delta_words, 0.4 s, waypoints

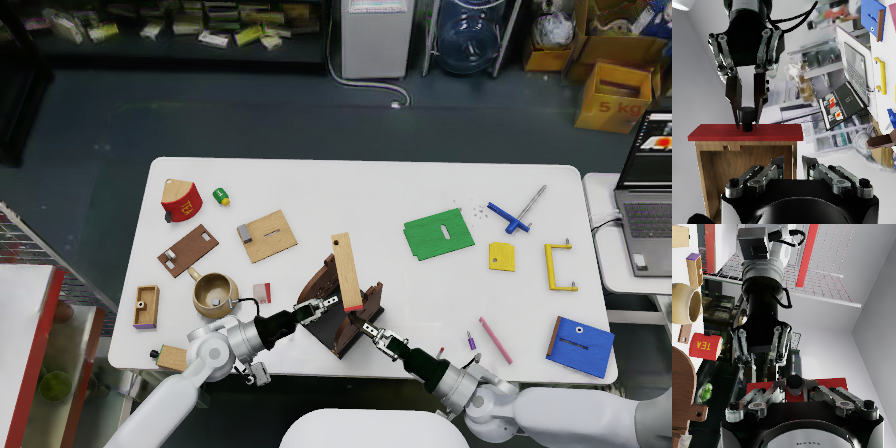R 13 1017 329, -82 -8 56, -4 -98 -20, 18. L 6 1048 391, 91 -14 39, 2 96 29, 20. Camera 1338, -2 89 46, 100 2 0

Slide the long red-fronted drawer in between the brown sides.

R close 18 L right 8 away 3 tipaway 0 close 1
